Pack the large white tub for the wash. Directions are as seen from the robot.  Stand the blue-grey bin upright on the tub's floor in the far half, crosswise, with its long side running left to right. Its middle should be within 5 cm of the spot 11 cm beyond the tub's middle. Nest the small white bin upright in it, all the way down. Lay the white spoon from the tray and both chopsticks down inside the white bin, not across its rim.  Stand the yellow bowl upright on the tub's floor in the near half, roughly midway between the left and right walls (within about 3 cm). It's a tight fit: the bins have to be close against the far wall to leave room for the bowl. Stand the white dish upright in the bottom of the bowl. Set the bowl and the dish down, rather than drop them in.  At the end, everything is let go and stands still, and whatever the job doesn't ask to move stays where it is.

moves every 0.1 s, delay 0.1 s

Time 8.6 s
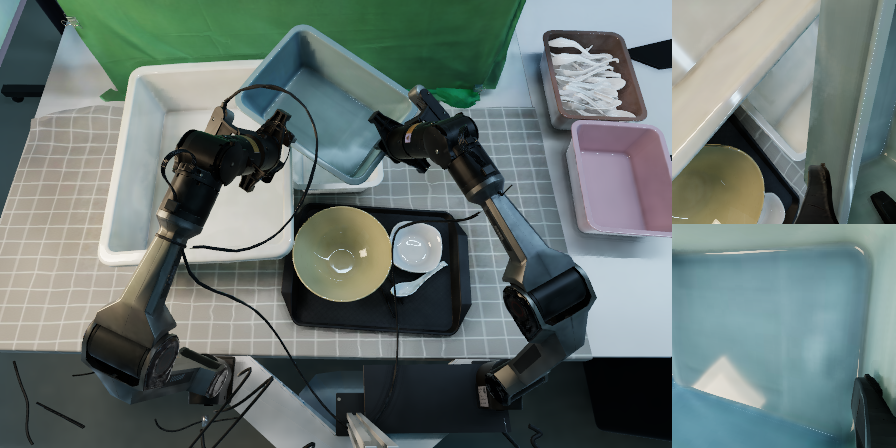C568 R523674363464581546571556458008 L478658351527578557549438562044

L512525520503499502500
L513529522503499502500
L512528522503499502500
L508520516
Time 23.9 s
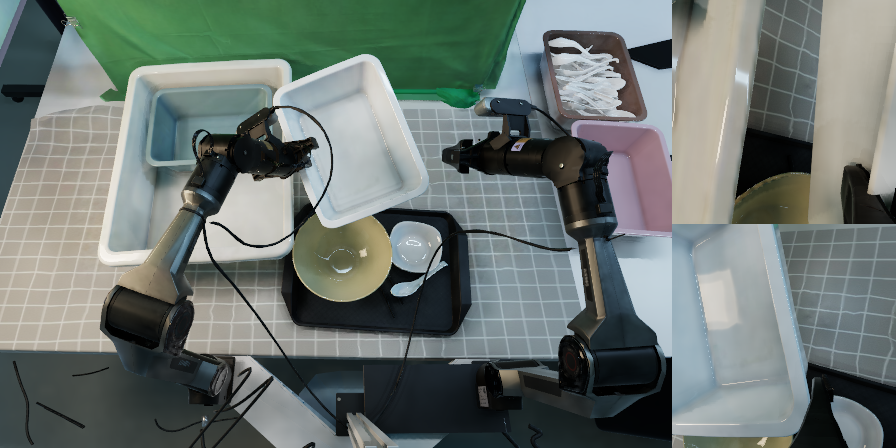C568 R559660347460577550592534521053 L484678357543579544580444522007

R575520453505527489500 L434472515490449486494
R575519453508528487500 L438481513486443478494
R576519452510528484500 L441487511485440474494
R575518452511528481500 L443494511486439471494
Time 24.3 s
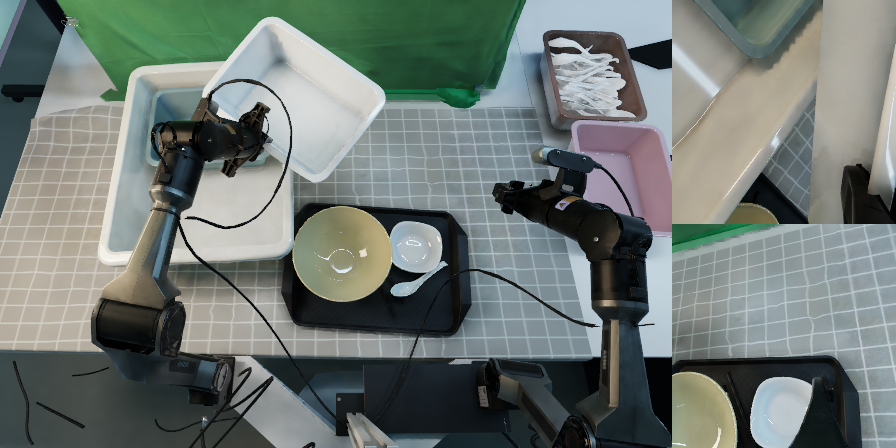C568 R585664328489573567597524491053 L462669364525579555536439571007

R574518452511528478500 L443499512487439471494
R562516459509524479500 L438509516490445476494
R551514466506519481500 L434517519491452482494
R532510480502511487500 L436530522492474500494
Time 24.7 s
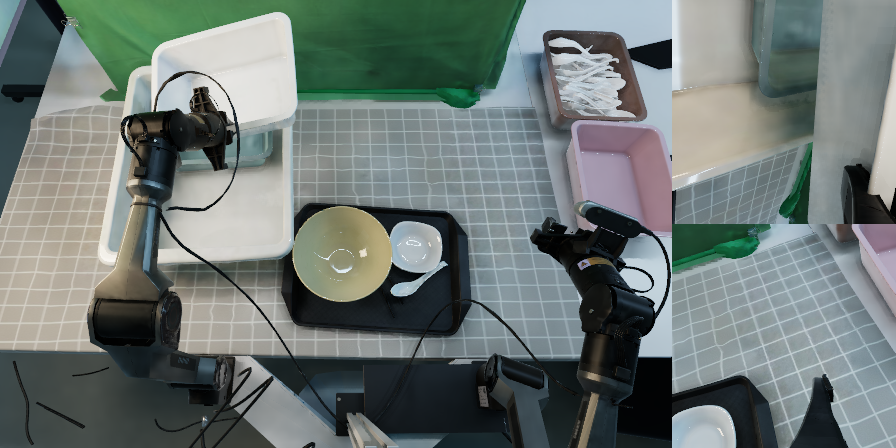C568 R603667315520563575594509468053 L446669369513581558473447581007

R518508490499506492500 L439539525492494515494
R509508496497502495500 L455543521489513525494
R506508498497501496500 L469542516487523528494
R504508499497500497500 L483529508489521521494
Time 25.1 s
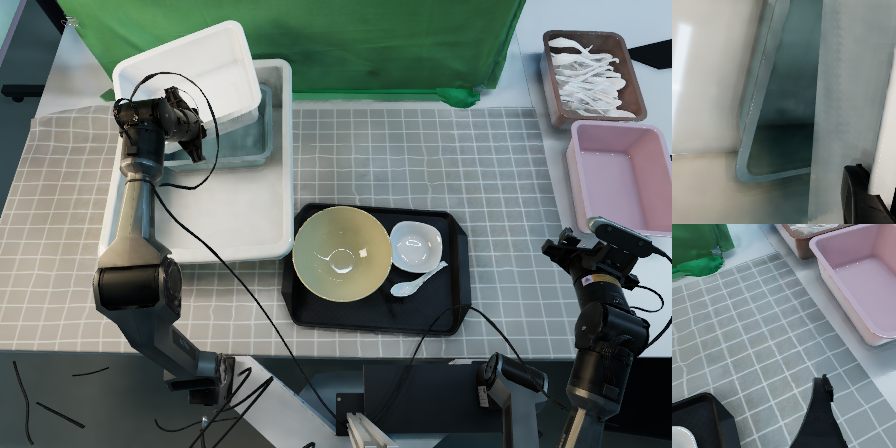C568 R609667311531558575592503460053 L427683378497587549475452584007

R504508499497499497500 L491518502492514514494
R503507499497499498500 L495507499496507508494
R501505500 L497501498498504505494
R500503501 L498500498499503504494
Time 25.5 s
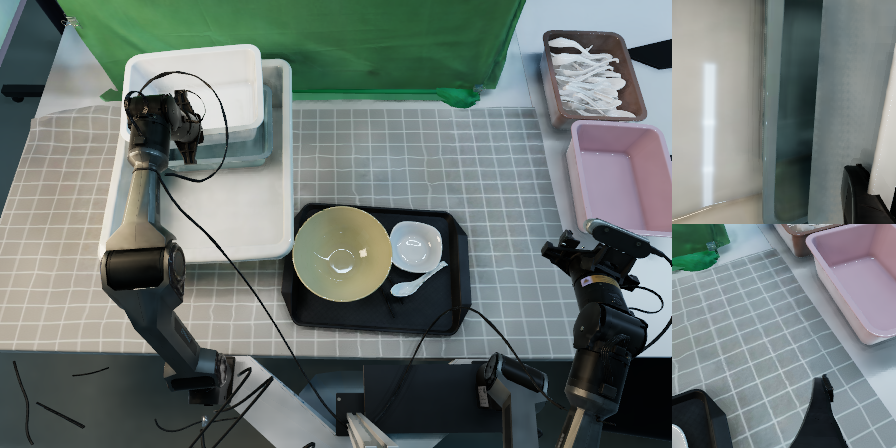C568 R609668311532559574592501461053 L425687378495589544489455589007

R500502501 L499501498499502503494
L499501498498502503494
L499501498498502503494
L499501498499502503494
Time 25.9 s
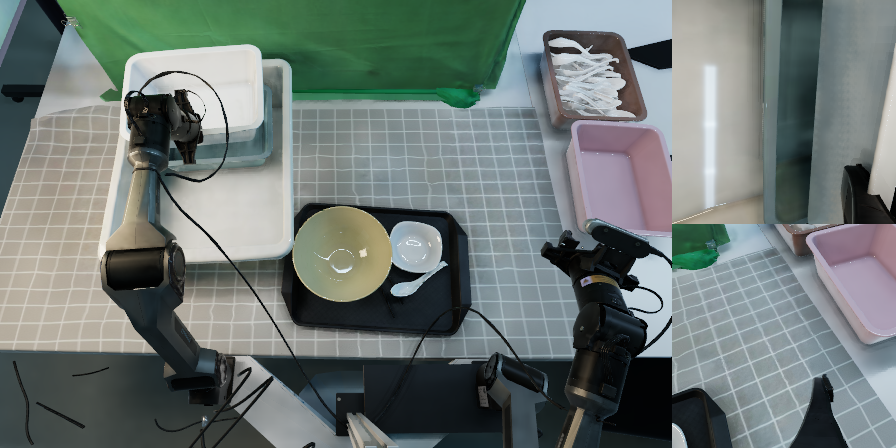C568 R609668311532559574592500461053 L425687378494590544491456589007

hold
hold
hold
hold
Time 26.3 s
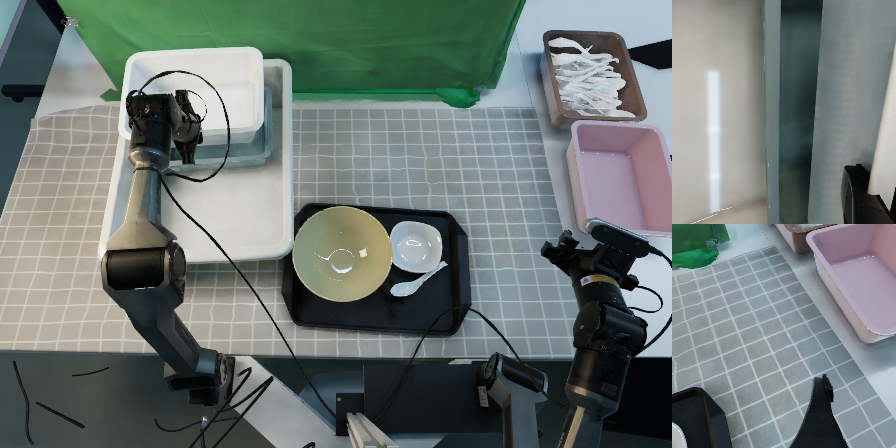C568 R610669311531559574592500461053 L425687378493590544493456589007

L501506501
L501511502499500499494
L501523505
L501533507499499499494
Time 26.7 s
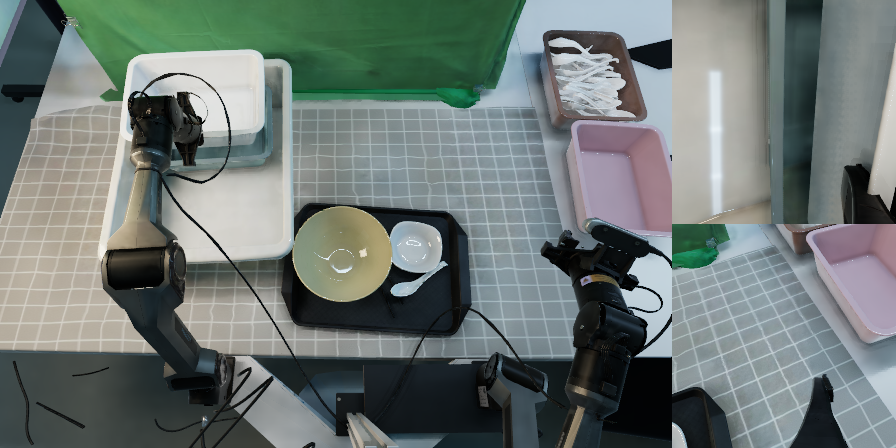C568 R610669311531559574592500461053 L425690378493590543493457590007

L501541508498499499494
L501542507497499499494
L501534505497499499494
L500527504497498499494
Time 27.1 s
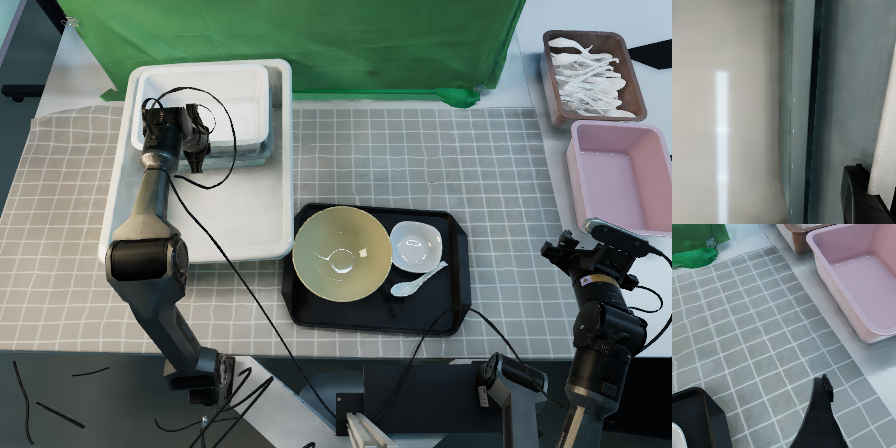C568 R610669311531559574592500461053 L426702379493591540493460591007

L500518503
L500512502498498500494
L500507502499499500528
L500504501499499500528
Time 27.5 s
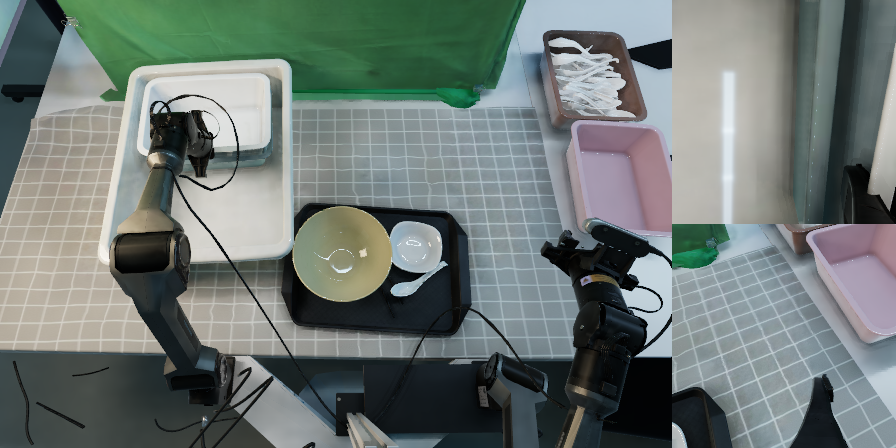C568 R610669311531559574592500461053 L426707380493592537493462592014

L500502501500499499520
L500503500
L499503500
L500503500
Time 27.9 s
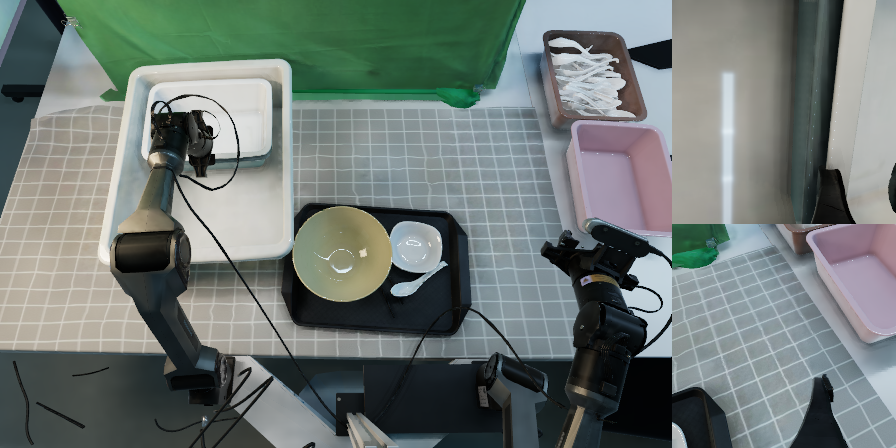C568 R610669311531559574592500461053 L426707380493592538493462592034

L500503500
L499503500
L499503500
L499502500
L500502500
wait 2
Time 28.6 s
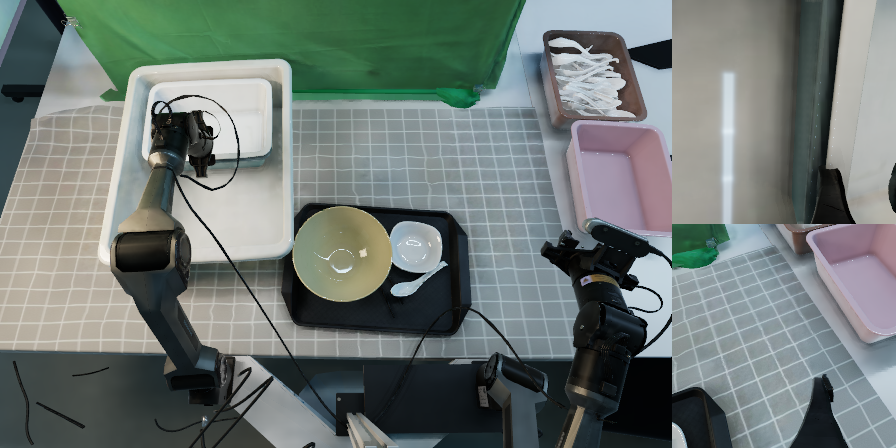C568 R610669311531559574592500461053 L426708380493592538492462592034

hold
L501496498
L501491497
L503481491499502501500
L505471485499504503500
L514466472496517510506
L524468462494529517506
L535477449490546525500
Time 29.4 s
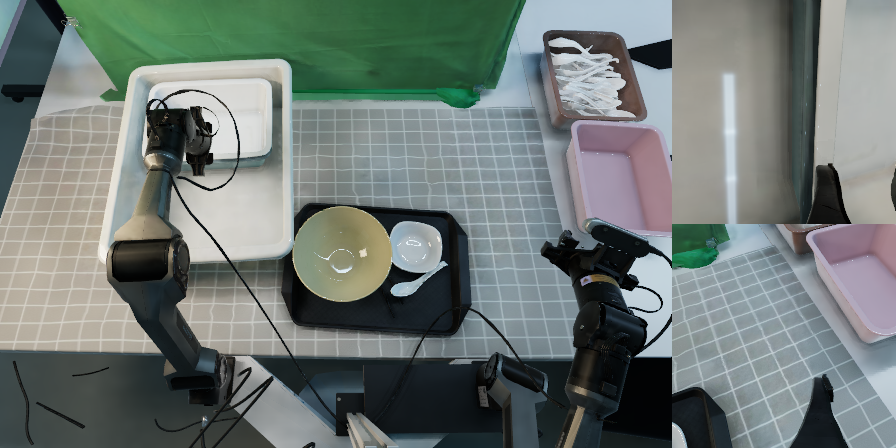C568 R610669311531559574592500461053 L428699376492592539501461592038

L540487440487557531500
L544492434488564532500
L545493431489567531500
L546492429492567527500
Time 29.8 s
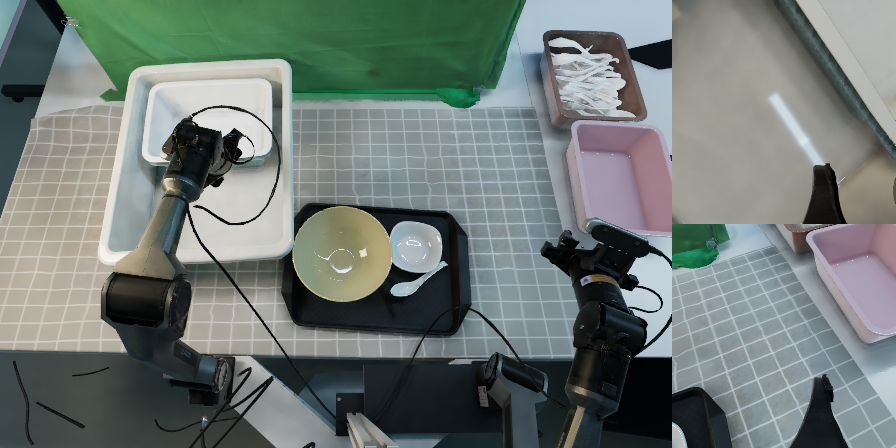C568 R610669311531559574592500461053 L445693356489592537572481567039

L547492429494567525500
L546493430497568523500
L544495432500568521500
L538498437503569521500
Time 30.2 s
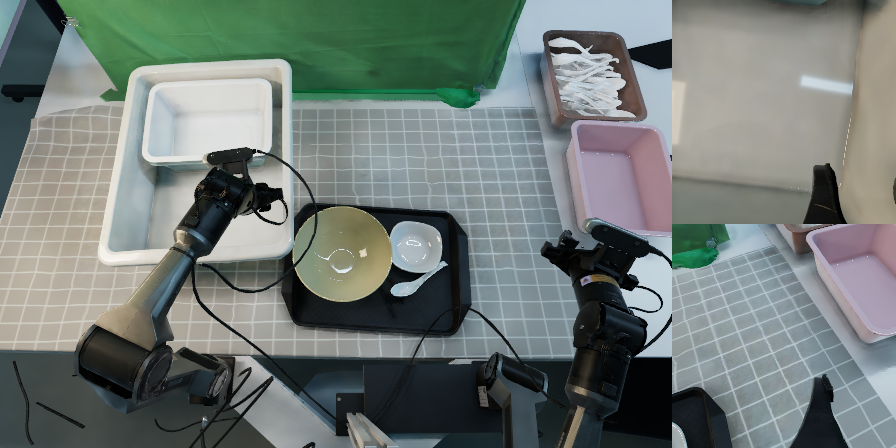C568 R610669311531559574592500461053 L462689333499592540600503498039

L534500443505570520500
L529503450508570521500
L526506454510570522500
L523511458512569522500
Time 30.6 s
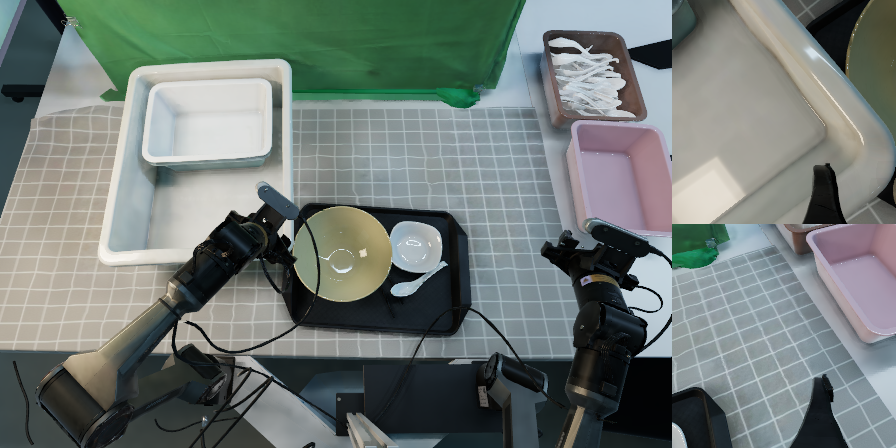C568 R610669311531559574592500461053 L472689317512590542574520435039

L520514461514569523500
L518519464516568523500
L518524466518568522500
L516531469517560519500
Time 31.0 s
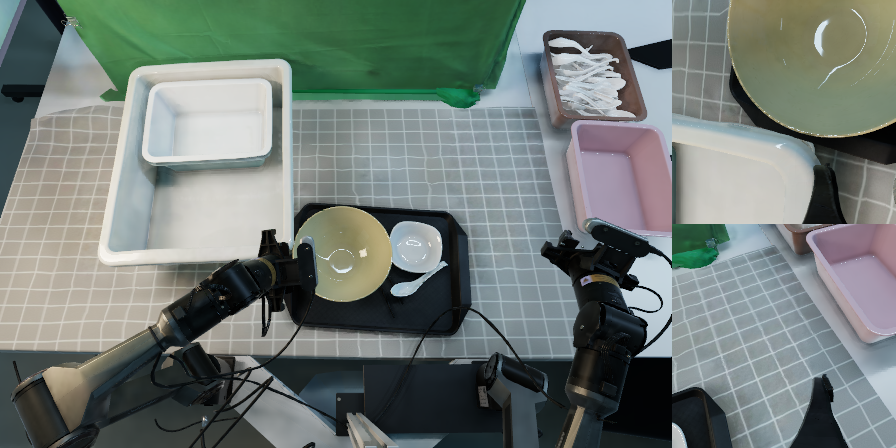C568 R610669311531559574592500461053 L480695303527588540492543410039

L514537472515553516500
L509531479510536510500
L505524486507522506500
L502513493504511503500
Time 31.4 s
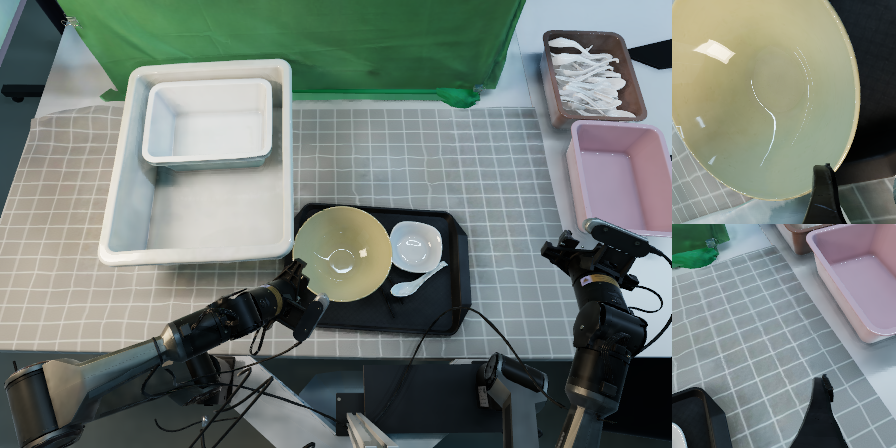C568 R610669311531559574592500461053 L484705295535587535449549430039

L499507496502505502500
L497503498501503502500
L496503498
L496504498
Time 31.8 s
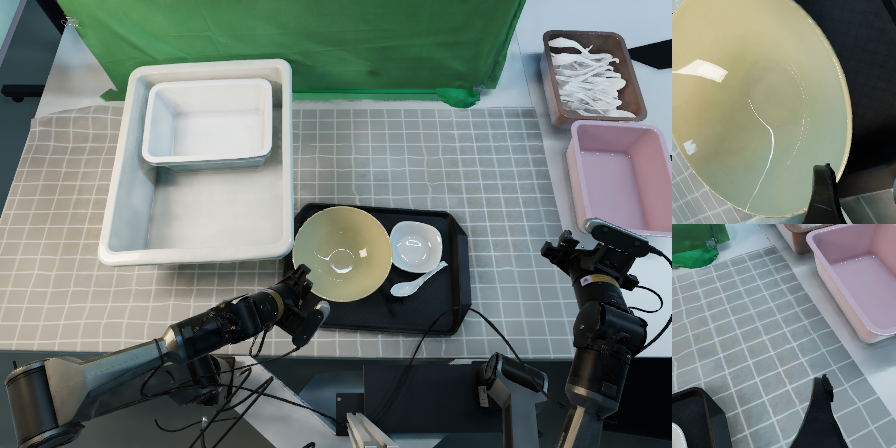C568 R610669311531559574592500461053 L485705295536586536446550432039

L496504499
L496503499
L498501499
hold
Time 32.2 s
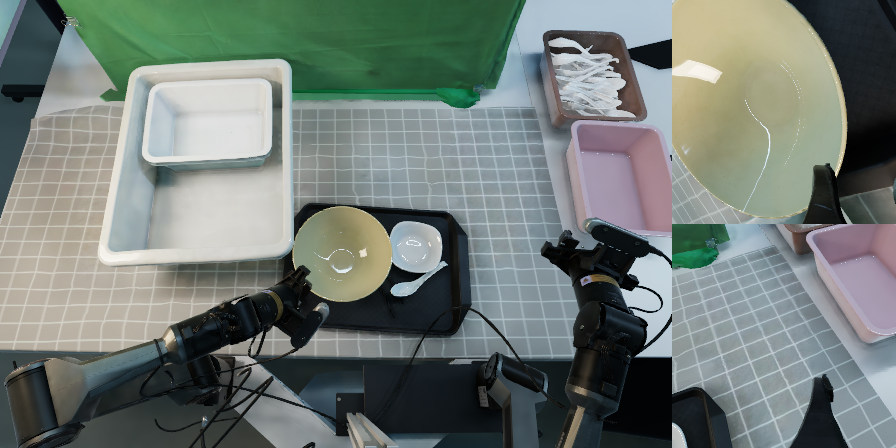C568 R610669311531559574592500461053 L484706294536586535445550433039

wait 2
L501505502
L502510504
L507520510
L512526516
L513528517
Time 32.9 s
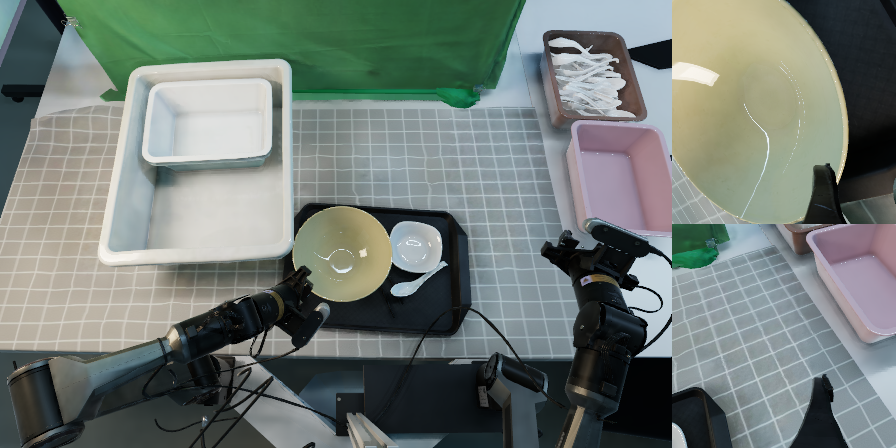C568 R610669311531559574592500461053 L485709296536586535444550434039

L512525515
L508519510
L506511507
L503506504500499499460
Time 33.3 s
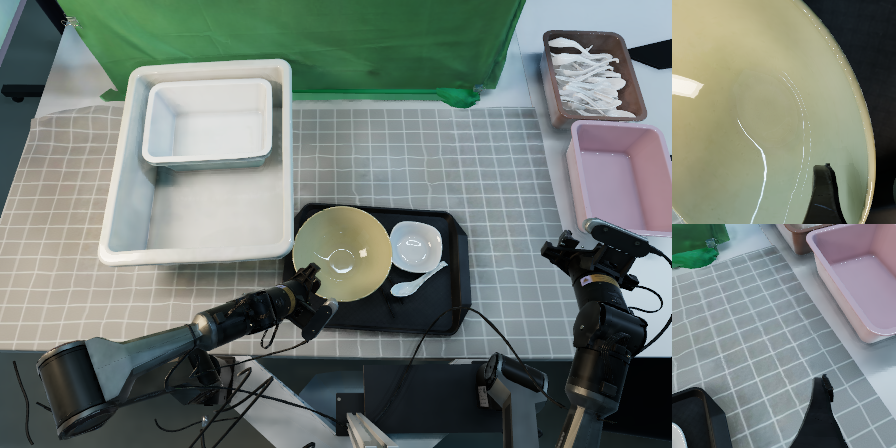C568 R610669311531559574592500461053 L489718299535587535444550434039

L501503503500499499460
L500503502500499500476
L500502502500499500495
L500502502
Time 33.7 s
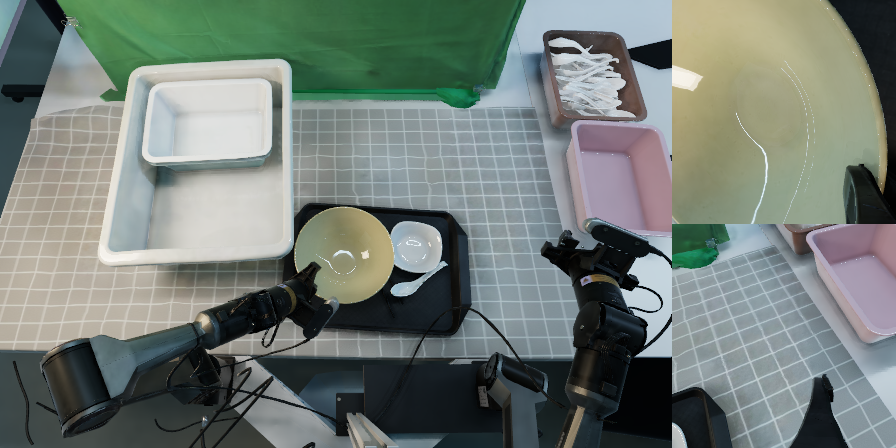C568 R610669311531559574592500461053 L489718300536586536445550434004

L500502501
L500502501
hold
hold
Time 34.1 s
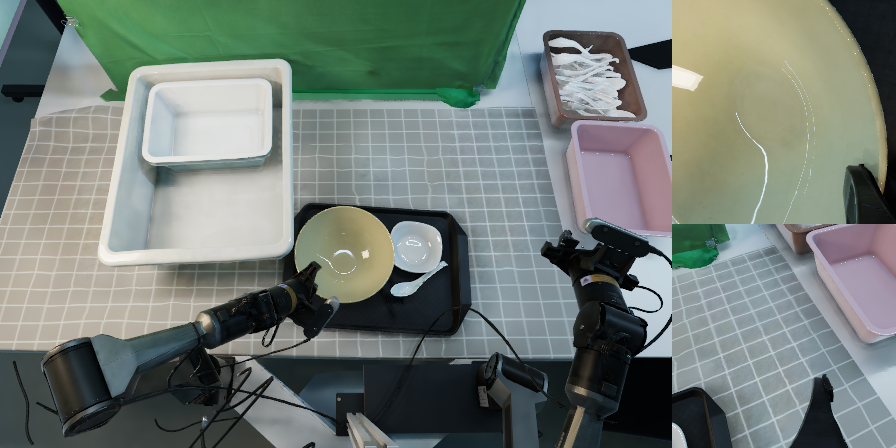C568 R610669311531559574592500461053 L489718300536586536445551434004

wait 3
L503497499
L506493499
L513485498
L520477496501501500496
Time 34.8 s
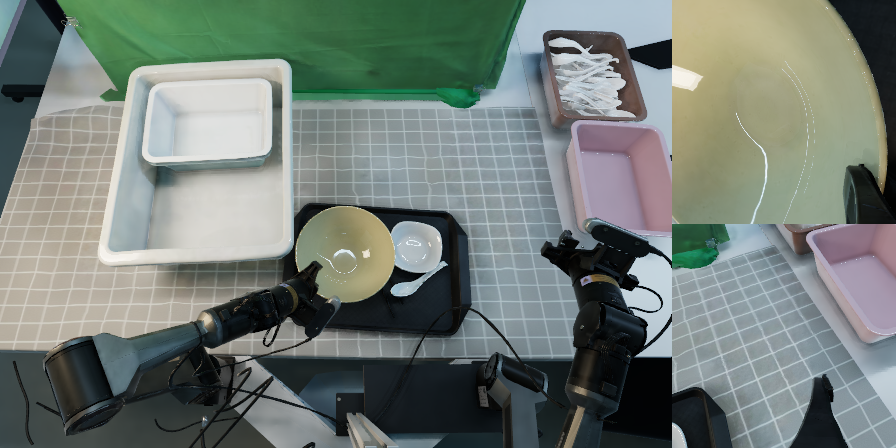C568 R610669311531559574592500461053 L490718300535587535444549433004

L522466497507510503496
L523456501513518504496
L516441513521522504496
L510429521525523503496
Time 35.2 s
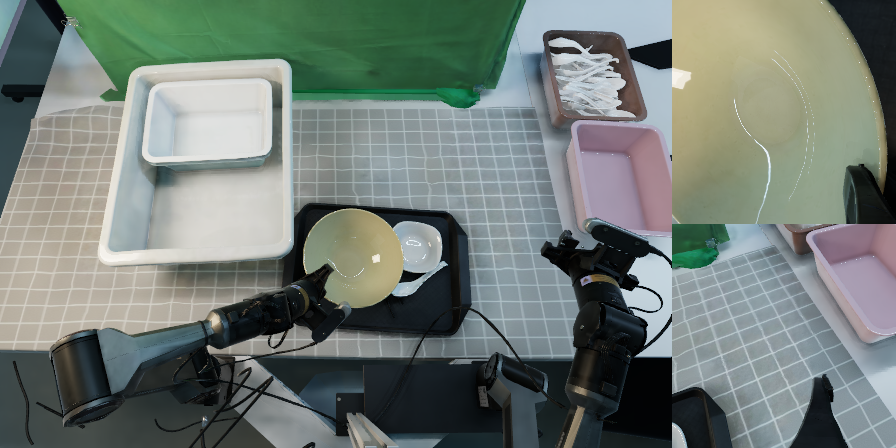C568 R610669311531559574592500461053 L494711299530588537431547445004

L497420530522506495496
L487416535517490488496
L473420538509470478496
L463424540505457471496
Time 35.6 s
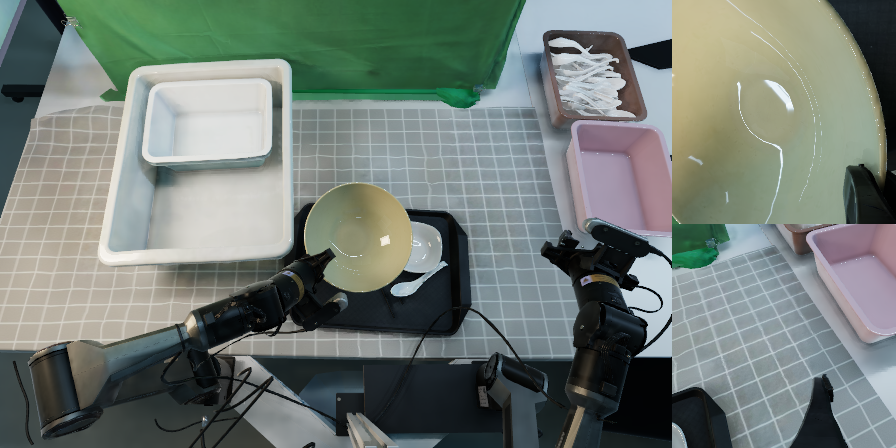C568 R610669311531559574592500461053 L490691309531579552433558453004

L455435539501447467496
L451444538500442466496
L448459536499439468496
L447470534498438470497
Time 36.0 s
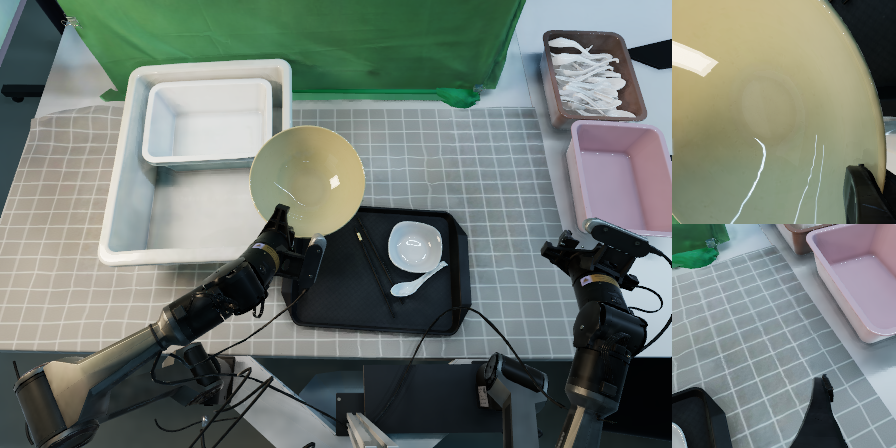C568 R610669311531559574592500461053 L477679320518575564484567427004

L449488532495438474496
L451502529493439477496
L453517525490441482496
L455528522488444484496
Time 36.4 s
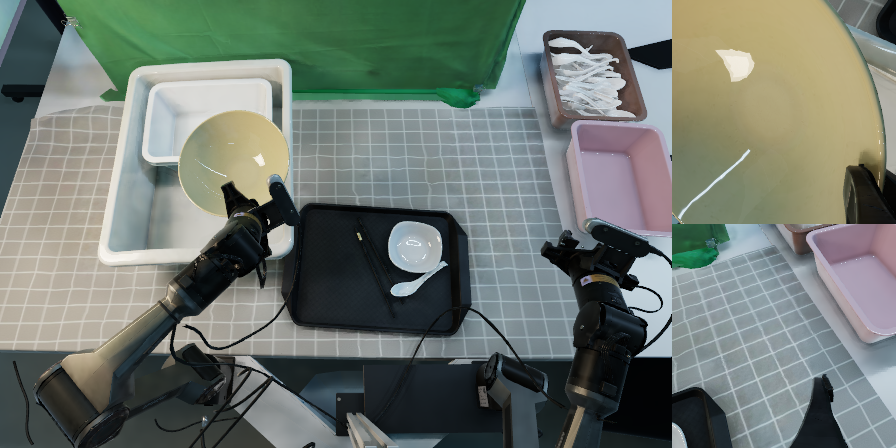C568 R610669311531559574592500461053 L458682331485581556556554437004

L463530517488454488496
L469529513489464491496
L481515509493478494496
L491503507498489496496
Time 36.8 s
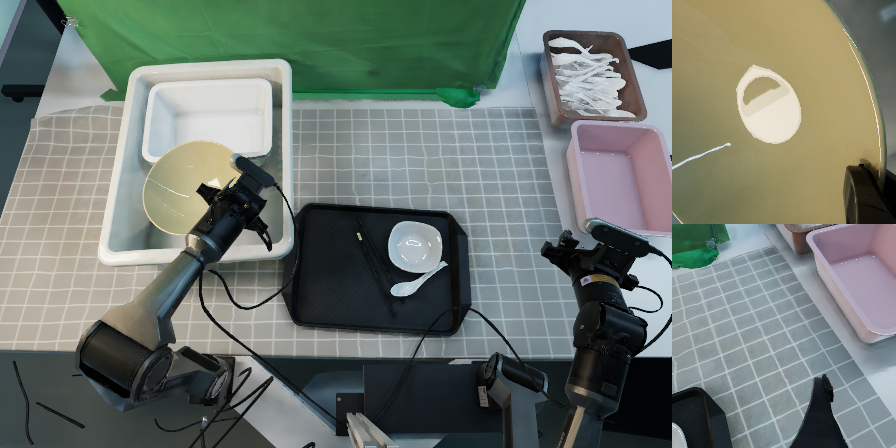C568 R610669311531559574592500461053 L446696335470591529583540462004

L497492506502495498496
L500488505504498498496
L501486505505499498496
L501486505505499498496
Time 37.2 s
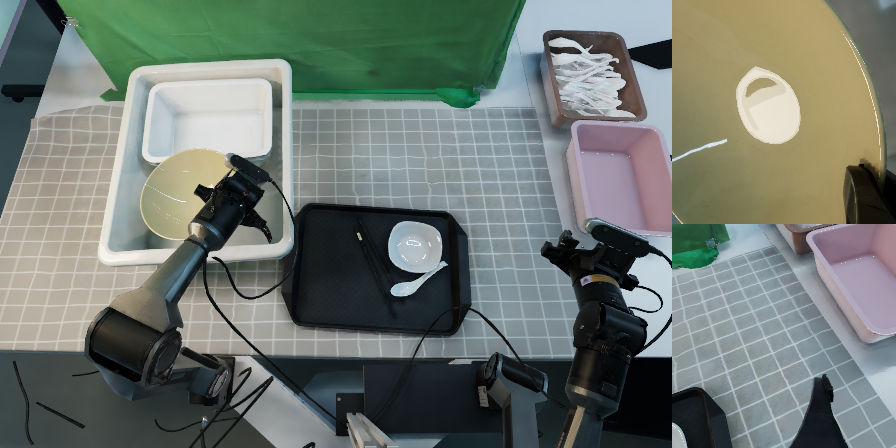C568 R610669311531559574592500461053 L446697335470592527585538463004

L500486504505499499496
L500486504504499499496
L500488503504499499496
L500491502503500499496
L499495501
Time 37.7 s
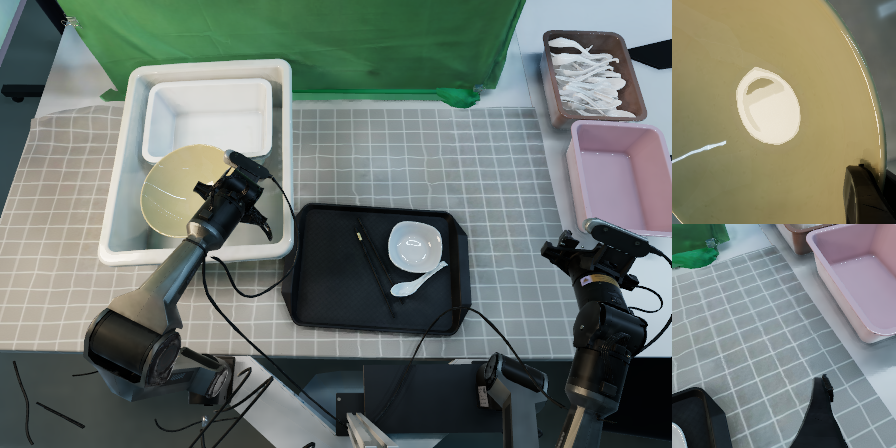C568 R610669311531559574592500461053 L446695336471591530585538465004

L499497500
hold
hold
hold
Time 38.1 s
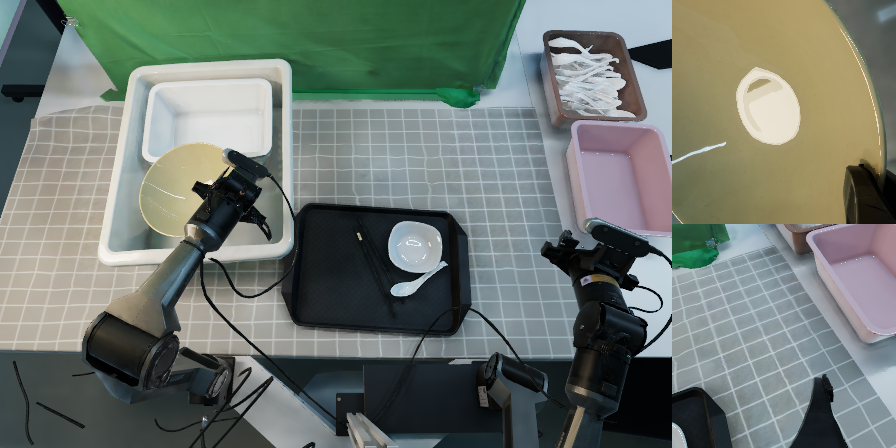C568 R610669311531559574592500461053 L446694336472591530586538465004

hold
L500505501500499501496
L501511501
L501523500498497502496
L500536499497495503496
L501542499497496503496
L503542499498497503496
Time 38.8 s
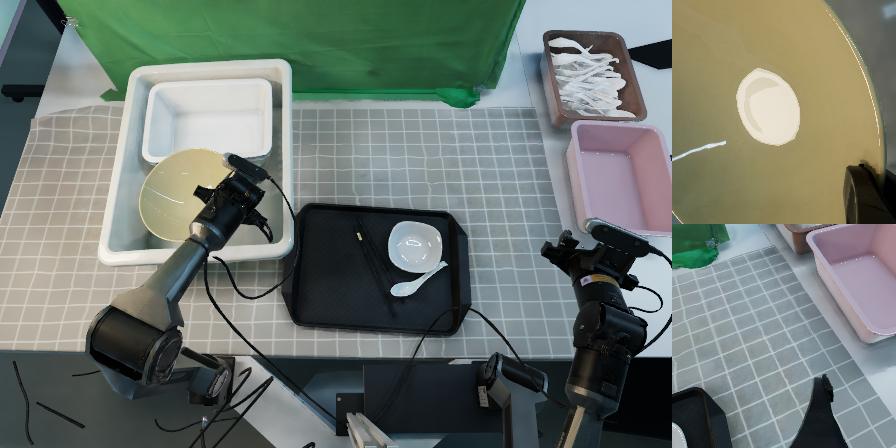C568 R610669311531559574592500461053 L445701336468591527587539470004

L503536500
L503531500
L503527500
L503525499
